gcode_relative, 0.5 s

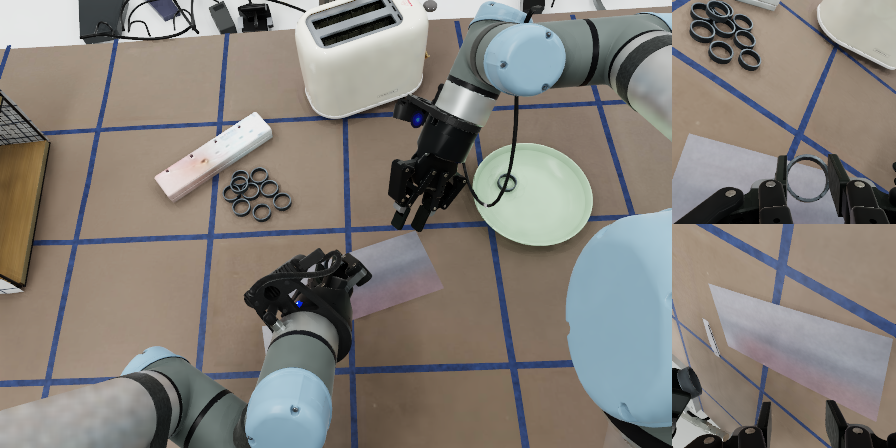R 517 -98 92, -63 40 -67, 15 -77 -61, 40. L 443 21 117, 77 -5 -64, 34 -81 48, 31. Camera 181 -21 813, 42 4 -90, -3 -100 -6

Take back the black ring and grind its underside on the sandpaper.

T1 G91 G1 X1.1 Y15.7 Z76.5 A-17.4 B11.1 C-24.4 S53.9
T2 G91 G1 X5.2 Y-9.8 Z66.2 A-27.3 B-13.2 C10.5 S0.0
